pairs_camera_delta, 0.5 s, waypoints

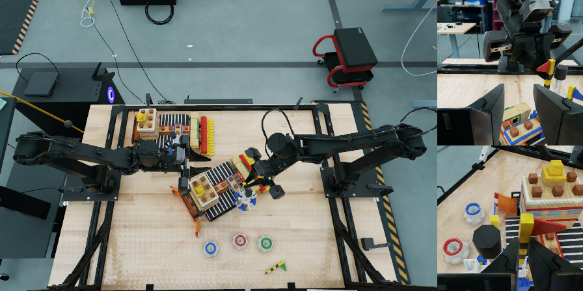R 90 128 842, -75 58 33, -45 -80 39, 7. L -35 59 821, 99 4 15, 3 90 -43, 25. Camera 1016, 0 -43 -90

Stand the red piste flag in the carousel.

R: position x=+0 y=+3 z=+8 rotation rx=+0.1 ry=+0.1 rz=-0.1 grip=-7 | L: position x=+0 y=-1 z=-1 rotation rx=+0.0 ry=+0.1 rz=-0.1 grip=+1
